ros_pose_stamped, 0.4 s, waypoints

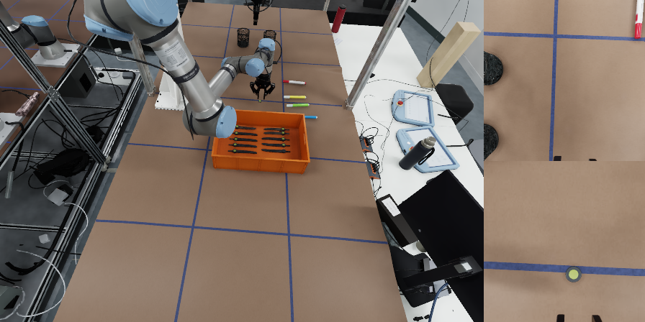R 465 -53 68, 0 0 -100, 100 1 0, 31. L 406 352 276, 0 -1 -100, -1 -100 1, 30. Camera 394 -1140 1009, -1 56 -83, 100 6 3
right_pose: {position: {x: 0.4648, y: -0.0532, z: 0.0676}, orientation: {x: 0.704, y: 0.710, z: -0.002, w: 0.002}}
right_gripper: {position: 0.0307}
left_pose: {position: {x: 0.4059, y: 0.3519, z: 0.2759}, orientation: {x: 1.000, y: -0.005, z: 0.000, w: 0.003}}
left_gripper: {position: 0.0303}

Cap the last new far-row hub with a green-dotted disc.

right_pose: {position: {x: 0.4619, y: -0.0156, z: 0.0246}, orientation: {x: 0.704, y: 0.710, z: -0.001, w: 0.002}}
right_gripper: {position: 0.0303}
left_pose: {position: {x: 0.4059, y: 0.3519, z: 0.2760}, orientation: {x: 1.000, y: -0.005, z: 0.000, w: 0.003}}
